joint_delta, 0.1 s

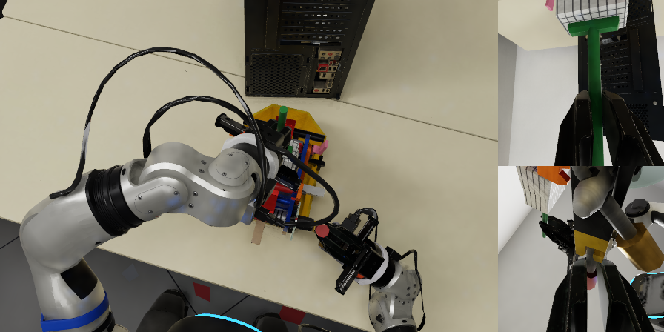R joints -26 -49 39 11 -96 54 -69, 252 -82 235, 12 79 60, -91 33 -26, 7. L joints -139 50 -80 16 9 -45 -71, 330 9 353, 75 -17 -64, 22 98 0, 9. Camera 81 -28 942, 31 10 -95, 30 -96 0

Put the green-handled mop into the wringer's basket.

R500500500500500500500493 L502499485493512512507491
